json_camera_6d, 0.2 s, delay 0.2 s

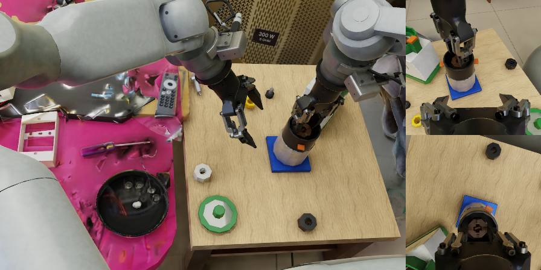R 208 -13 931, -13 51 85, -92 26 -29, 34. L 111 -17 902, 51 55 66, -22 82 -52, 93. Camera 869, 14 -51 -85
{"right": {"position": [0.208, -0.013, 0.931], "rotation": [0.368, 0.820, -0.439, -0.921, 0.256, -0.293], "gripper": 0.034}, "left": {"position": [0.111, -0.017, 0.902], "rotation": [0.833, -0.125, -0.539, -0.215, 0.824, -0.524], "gripper": 0.093}}

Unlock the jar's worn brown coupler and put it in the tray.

{"right": {"position": [0.210, -0.012, 0.935], "rotation": [0.613, 0.717, -0.333, -0.779, 0.475, -0.410], "gripper": 0.000}, "left": {"position": [0.111, -0.017, 0.902], "rotation": [0.833, -0.126, -0.539, -0.215, 0.824, -0.524], "gripper": 0.094}}
